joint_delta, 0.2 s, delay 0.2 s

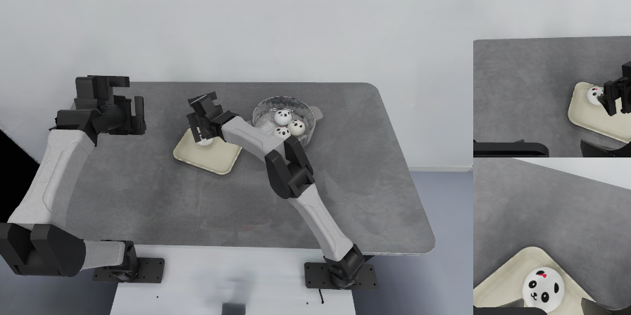R joints 44 144 128 -27 14 13, 477 109 71, 68 31 -67, 42 -91 1, 74. L joints 0 73 76 -44 1 1, 339 303 260, 76 -2 -65, -3 -100 -1, 74. Camera -176 -31 866, 57 3 -82, 3 -100 -2

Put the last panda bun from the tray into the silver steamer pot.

R517519534492537527500
